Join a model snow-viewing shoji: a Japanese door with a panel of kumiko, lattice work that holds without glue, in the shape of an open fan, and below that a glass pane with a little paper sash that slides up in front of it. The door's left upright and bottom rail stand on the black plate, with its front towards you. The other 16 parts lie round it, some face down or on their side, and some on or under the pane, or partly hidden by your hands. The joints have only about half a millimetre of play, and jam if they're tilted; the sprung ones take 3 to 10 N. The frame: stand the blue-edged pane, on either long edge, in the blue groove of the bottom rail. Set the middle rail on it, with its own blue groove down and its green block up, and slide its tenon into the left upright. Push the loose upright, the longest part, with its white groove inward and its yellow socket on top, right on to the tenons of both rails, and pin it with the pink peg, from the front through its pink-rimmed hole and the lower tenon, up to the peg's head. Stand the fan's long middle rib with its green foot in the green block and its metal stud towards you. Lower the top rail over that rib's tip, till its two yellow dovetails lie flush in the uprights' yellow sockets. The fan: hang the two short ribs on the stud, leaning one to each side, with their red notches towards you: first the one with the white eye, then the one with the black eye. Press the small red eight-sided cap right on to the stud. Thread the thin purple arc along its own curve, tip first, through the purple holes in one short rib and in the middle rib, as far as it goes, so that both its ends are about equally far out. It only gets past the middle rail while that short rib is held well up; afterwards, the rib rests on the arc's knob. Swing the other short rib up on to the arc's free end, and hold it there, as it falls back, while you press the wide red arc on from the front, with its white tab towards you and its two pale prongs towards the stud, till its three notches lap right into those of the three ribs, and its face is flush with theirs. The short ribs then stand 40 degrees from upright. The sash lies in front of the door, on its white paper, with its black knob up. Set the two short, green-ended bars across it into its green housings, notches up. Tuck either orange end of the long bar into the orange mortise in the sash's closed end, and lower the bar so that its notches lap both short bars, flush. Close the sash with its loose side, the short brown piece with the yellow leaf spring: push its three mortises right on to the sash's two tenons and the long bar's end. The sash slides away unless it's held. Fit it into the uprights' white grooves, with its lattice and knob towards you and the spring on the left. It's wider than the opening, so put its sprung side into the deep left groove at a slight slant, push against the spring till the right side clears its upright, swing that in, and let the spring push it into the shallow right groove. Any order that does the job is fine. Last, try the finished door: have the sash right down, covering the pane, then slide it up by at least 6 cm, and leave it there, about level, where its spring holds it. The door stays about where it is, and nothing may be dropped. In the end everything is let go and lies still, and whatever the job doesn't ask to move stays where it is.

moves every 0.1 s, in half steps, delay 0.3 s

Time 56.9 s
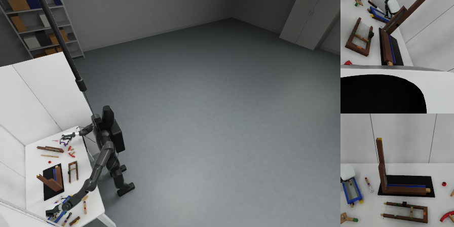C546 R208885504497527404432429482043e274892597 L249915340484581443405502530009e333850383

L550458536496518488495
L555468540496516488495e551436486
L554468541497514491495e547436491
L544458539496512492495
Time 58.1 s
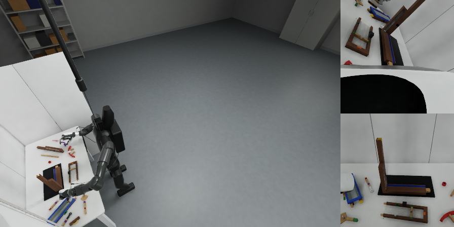C546 R208885504497527404432429482043e274892597 L271902369491582443420528553009e353826377

L447482554496514502495
L441488566497518501495
L440494575498522499495
L441498573498522499495
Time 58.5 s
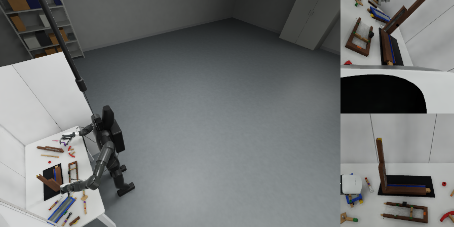C546 R208885504497527404432429482043e274892597 L268902379490581443426532559009e347824378

L444502573499522497495e426488517
L448506574499522497495e425486522
L446502572498522499495
L443498577501520503495
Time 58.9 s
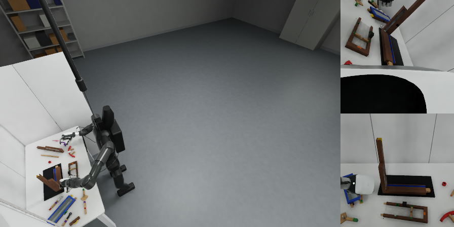C546 R208885504497527404432429482043e274892597 L260905392486582444436535568009e336825380

L458494551501514503495
L465502551502514501495
L464506560503516499495e443492527
L461512572501520498495e433492535
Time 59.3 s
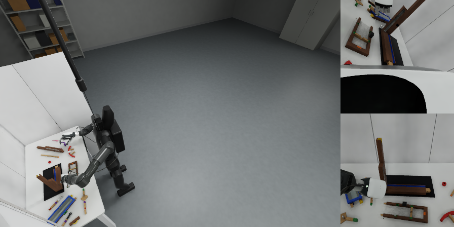C546 R208885504497527404432429482043e274892597 L253908404481582446445537575009e325825383

L460510581503522499495
L462508578504520501495
L469510568503516499495
L476508554502512501495e455494530
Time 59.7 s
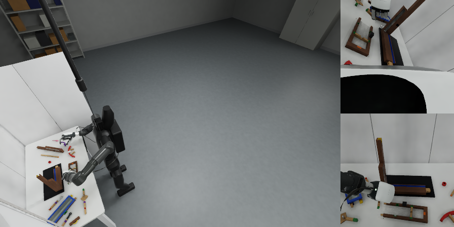C546 R208885504497527404432429482043e274892597 L250912414478583448455538580009e316826387

L481508545502510501495e462492528
L481502535502510501495
L479498532503508502495
L482498527
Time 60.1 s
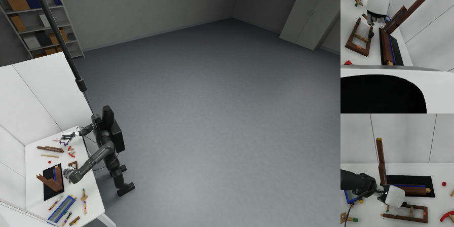C546 R208885504497527404432429482043e274892597 L247916424476584451462538584009e309827392

L485498522502504501495
L488498518e479488517
L487498515e479486517
L486496517501504503495
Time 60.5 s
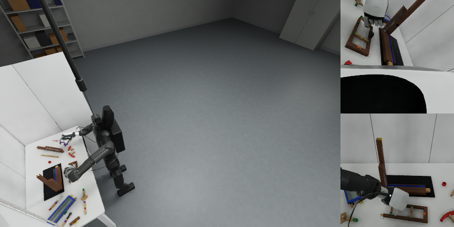C546 R208885504497527404432429482043e274892597 L245917429474584453466537586009e305828394

L481492521502506504495
L483490515
L486488507
L488488504
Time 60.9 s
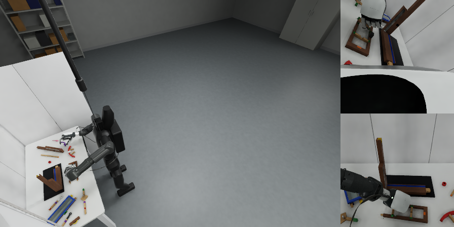C546 R208885504497527404432429482043e274892597 L246920431475585454468537587009e302828396

L489488502
L489488502
L489488502
L490490501
L493492500
L496496502
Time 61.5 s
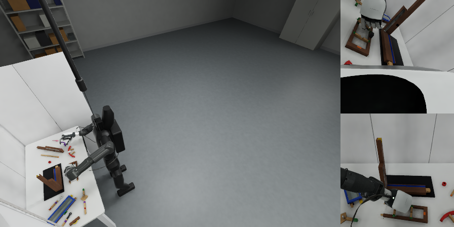C546 R208885504497527404432429482043e274892597 L245919432474585455468537587009e302828397

hold
hold
hold
L497498501499500497495
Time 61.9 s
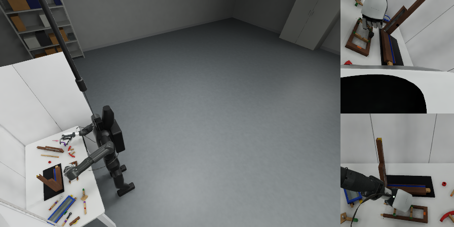C546 R208885504497527404432429482043e274892597 L244918432473585455468537587009e301827397

L496496499500500493495
L494496498498500492495
L492496497498500492495
L496498499499500490495e476478525
L496498499499500490495e474474528
L490502501
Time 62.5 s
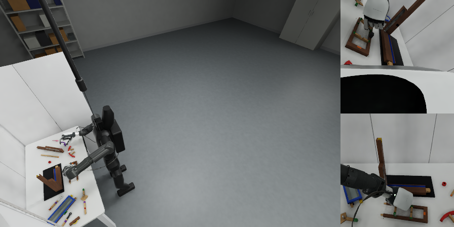C546 R208885504497527404432429482043e274892597 L243918432477586454469538587008e299826399

L489506505
L499514509
L503518509
L502514504506498502495e493500507
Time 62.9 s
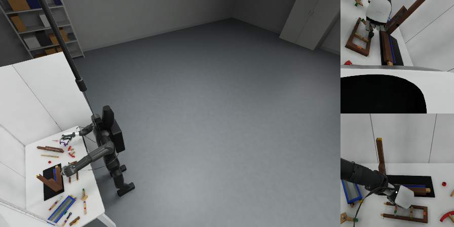C546 R208885504497527404432429482044e274892597 L241917432479587454470539587008e296824403

L504510498509496504495e500500500
L506510494509498504495
L507510497509498504495
L509512497512496503495
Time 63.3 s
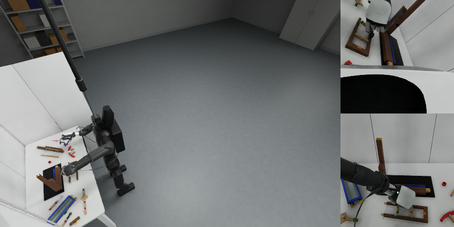C546 R208885504497527404432429482044e274892597 L240918433478588458469535588008e296824403

L511514495512496503495
L512514493515496503495
L511514491515494503495
L511514491517494504495
